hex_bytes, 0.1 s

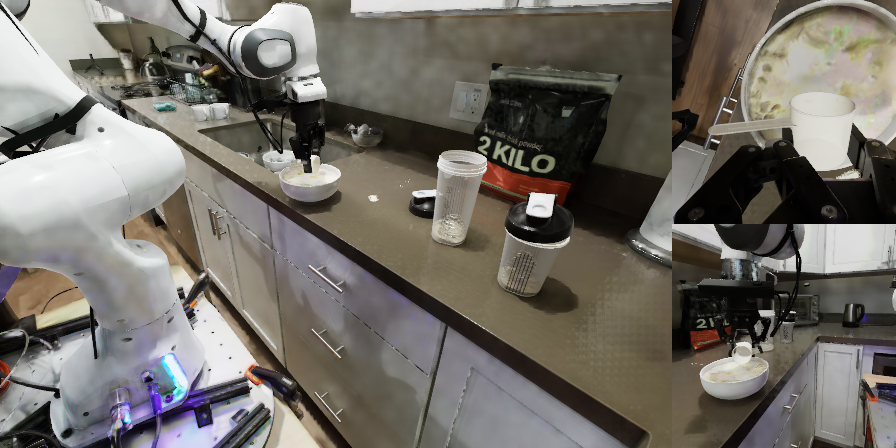R -60 306 824, 9 100 2, 41 -6 91, 45. Camera 408, 0 50 86, 100 0 0

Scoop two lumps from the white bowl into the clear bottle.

8017FF82F800800800F1A
